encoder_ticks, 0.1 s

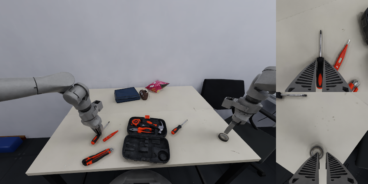R joints 28 -77 -118 -84 37 -51 52, 324 -530 53, 5 3 -100, 62 -79 1, 22. L joints -10 65 97 -104 -123 58 40, 342 259 26, 17 -6 -98, -32 -95 0, 18. Base. Camera -117 27 615, 85 -2 -53, -2 -100 0
2370,1172,703,1090,2464,1470,2642,22,1937,2792,3150,866,652,2704,2505,18,0,0,2048

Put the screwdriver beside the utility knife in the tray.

2370,1172,703,1090,2464,1470,2642,22,1937,2795,3148,863,652,2704,2505,11,0,0,2048
